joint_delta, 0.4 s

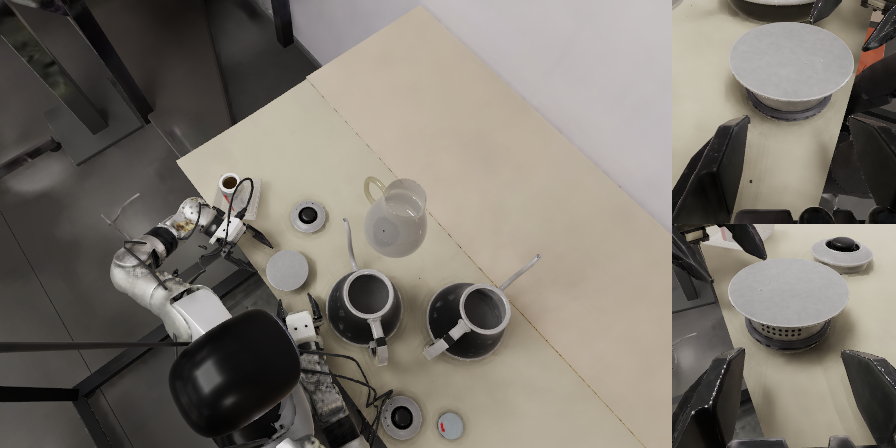R joints -25 -28 71 -25 25 17 -12, 143 115 32, 33 89 -32, 94 -35 -1, 55. L joints 26 61 5 19 -48 -36 -79, 135 237 39, 38 -83 -40, -91 -42 1, 55. Camera 102 -88 996, 21 29 -94, 81 -59 0

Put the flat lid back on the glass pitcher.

R500500500500500500500499 L481491482532486482489499
